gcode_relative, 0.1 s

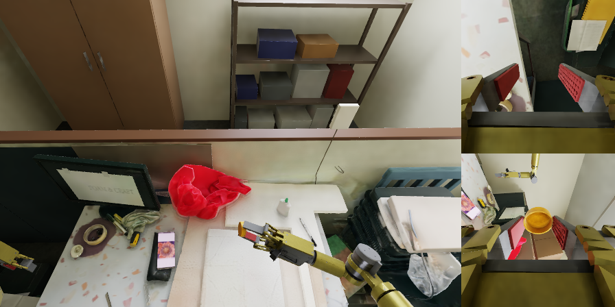R 373 -46 331, 29 94 19, 2 -20 98, 45. L 316 759 95, -1 0 -100, 7 100 -1, 63. Base. Camera 67 4 982, 70 0 -72, 2 -100 2

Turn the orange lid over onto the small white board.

T1 G91 G1 X-8.0 Y9.6 Z-7.8 A-2.0 B-1.6 C1.7 S39.9
T2 G91 G1 X0.0 Y0.0 Z0.0 A0.0 B0.0 C0.0 S63.1
